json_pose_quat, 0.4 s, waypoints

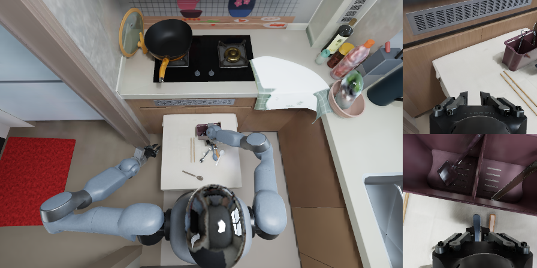R 490 -73 17, 1 0 -100, 23 -97 1, 11. L 437 300 215, 62 -35 -71, -49 -87 0, 23. Camera 64 31 1416, 35 -2 -94, -3 -100 1
{"right": {"position": [0.490, -0.073, 0.017], "rotation": [0.002, 0.993, 0.114, 0.003], "gripper": 0.011}, "left": {"position": [0.437, 0.300, 0.215], "rotation": [0.098, 0.893, -0.236, 0.371], "gripper": 0.023}}

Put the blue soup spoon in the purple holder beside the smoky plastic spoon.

{"right": {"position": [0.488, -0.069, 0.027], "rotation": [0.001, 0.993, 0.117, 0.002], "gripper": 0.000}, "left": {"gripper": 0.024}}
